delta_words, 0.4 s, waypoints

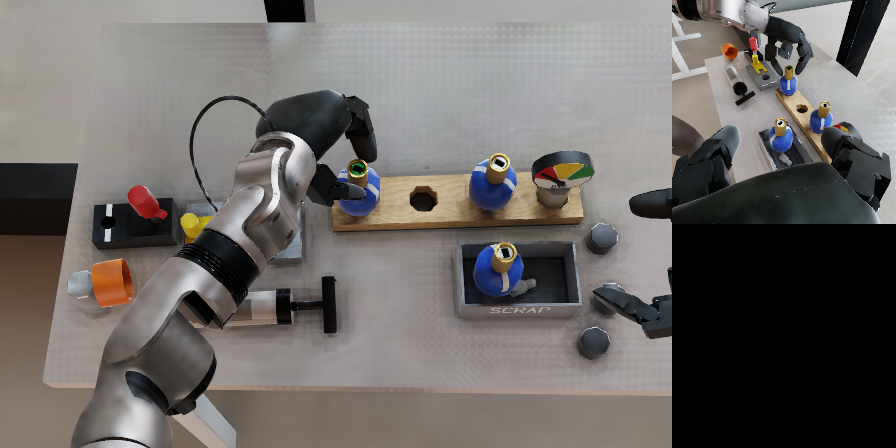R 220 667 258, -81 42 41, 45 0 89, 74, tips -16 37 130, -18 124 127, -47 42 59. L 0 773 383, 50 85 -17, 27 3 96, 31, tips 7 64 125, 8 103 131, 45 42 56. Camera 865, -3 92 39, 100 3 0

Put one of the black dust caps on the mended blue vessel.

R right 12 down 28 near 19 tipnear 6 cw 7 tipright 7 close 7t500500500i500499500m500500500 L left 16 up 35 near 8 ccw 3 tipright 2 open 11t501498500i501502501m500500500
